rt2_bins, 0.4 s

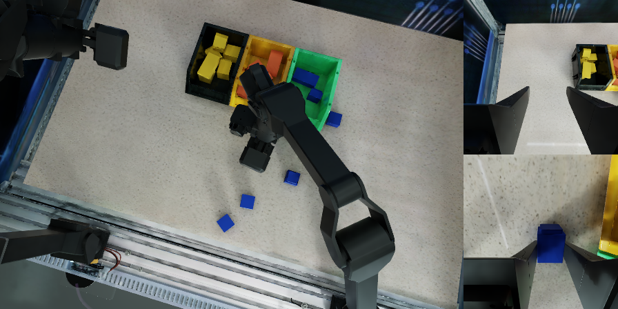R 350 -31 29, 0 0 -100, 99 -16 0, 28. L 394 323 262, 56 -1 -83, -2 -100 0, 49. Camera 150 0 750, 19 5 -98, 26 -97 0

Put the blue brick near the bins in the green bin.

0 146 121 170 126 114 131 200 128 128 128 128 128 128 106
